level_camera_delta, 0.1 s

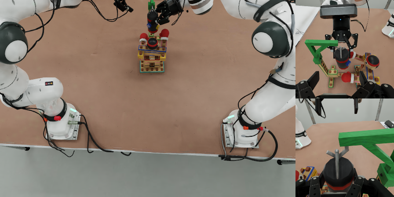R 21 849 802, -85 53 -4, -2 5 100, 61. L -82 751 800, 71 71 0, 2 -1 -100, 89. Camera 1138, -1 93 36, 100 1 0

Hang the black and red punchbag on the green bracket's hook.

R497505502505500502460 L500500500500500500499
